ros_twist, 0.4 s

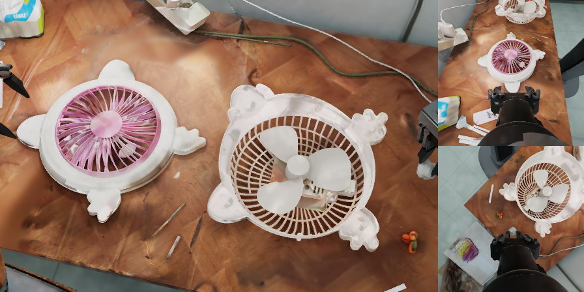R 555 -304 113, 0 0 -100, 54 84 -1, 22. L 409 393 59, 13 -41 -90, -96 -29 0, 86. Camera 16 -161 986, 45 19 -87, 39 -92 0

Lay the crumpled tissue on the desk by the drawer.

right_twist: {linear: {x: 0.000, y: -0.023, z: -0.122}, angular: {x: 0.00, y: -0.01, z: -0.06}}
right_gripper: {position: 0.000}
left_twist: {linear: {x: 0.000, y: 0.000, z: 0.000}, angular: {x: 0.00, y: 0.00, z: 0.00}}
left_gripper: {position: 0.086}
